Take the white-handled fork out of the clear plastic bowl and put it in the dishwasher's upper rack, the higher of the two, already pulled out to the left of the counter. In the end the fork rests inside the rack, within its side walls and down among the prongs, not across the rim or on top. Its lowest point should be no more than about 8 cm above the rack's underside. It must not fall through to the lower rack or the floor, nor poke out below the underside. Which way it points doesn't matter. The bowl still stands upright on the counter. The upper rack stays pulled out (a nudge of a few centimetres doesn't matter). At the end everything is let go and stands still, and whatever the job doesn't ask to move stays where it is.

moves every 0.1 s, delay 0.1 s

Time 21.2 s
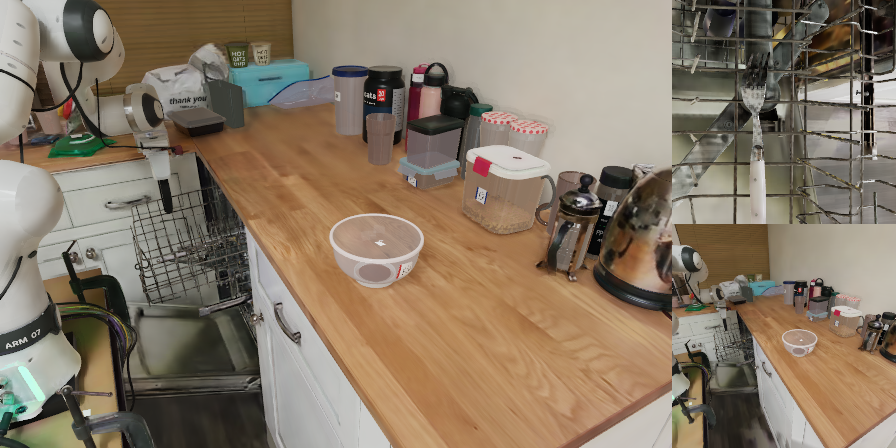C529 R382645531516594469542465416081e379516452

hold
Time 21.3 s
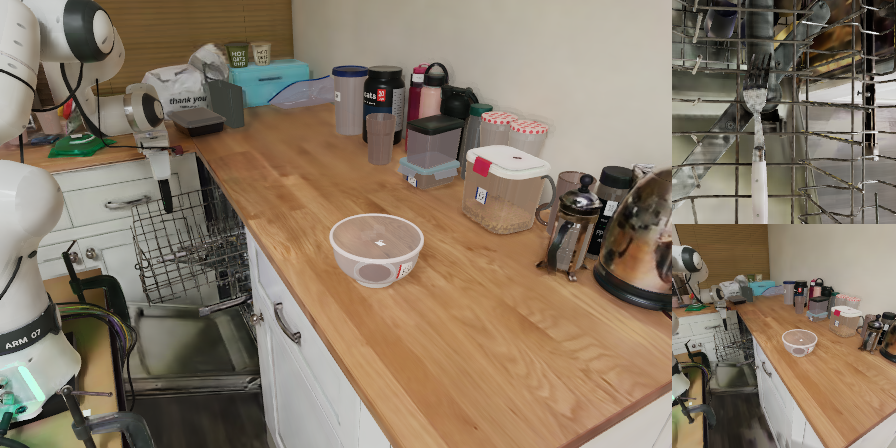C529 R382645532516594469542466416081e379516452

done
